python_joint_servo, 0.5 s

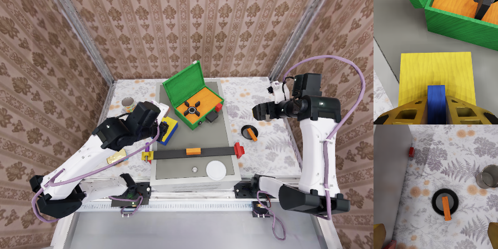R joints -10 70 90 -77 -12 -18, 270 -311 302, 56 12 -82, 22 -98 0, 93. L joints -51 64 77 -63 -12 -15, 215 120 276, 56 -32 -76, -48 -87 1, 14. Camera -108 3 845, 50 3 -87, 0 -100 -3
right.servo_j([-0.175, 1.215, 1.571, -1.344, -0.209, -0.307])
right.gripper.move(0.093)
left.servo_j([-0.893, 1.110, 1.337, -1.106, -0.210, -0.256])
left.gripper.move(0.014)

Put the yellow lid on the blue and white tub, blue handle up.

left.servo_j([-0.895, 1.115, 1.354, -1.134, -0.206, -0.254])
left.gripper.move(0.034)
